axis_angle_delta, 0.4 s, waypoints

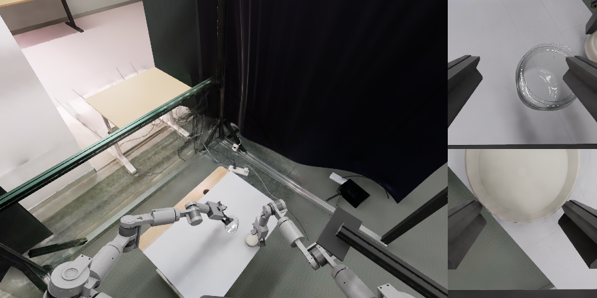R 504 -166 41, 0 0 -100, 95 31 0, 66. L 599 14 131, 32 -56 -77, -87 -50 1, 73. Camera -77 36 1459, 67 3 -74, 8 -100 3

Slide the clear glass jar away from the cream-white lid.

right position: 0.0 0.1 -3.1; rotation: 0.27 -0.72 0.64 0.6; gripper: 3.4
left position: -2.4 4.6 6.0; rotation: 0.53 -0.56 -0.64 1.0; gripper: 7.4
